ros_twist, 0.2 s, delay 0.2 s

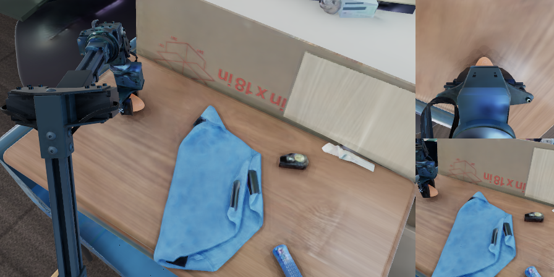R 345 255 29, -1 0 -100, -87 -50 1, 36. Camera 17 -163 572, 50 34 -80, 57 -82 0

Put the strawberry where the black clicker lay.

twist: {linear: {x: 0.008, y: 0.016, z: 0.019}, angular: {x: 0.04, y: 0.03, z: 0.02}}
gripper: {position: 0.000}
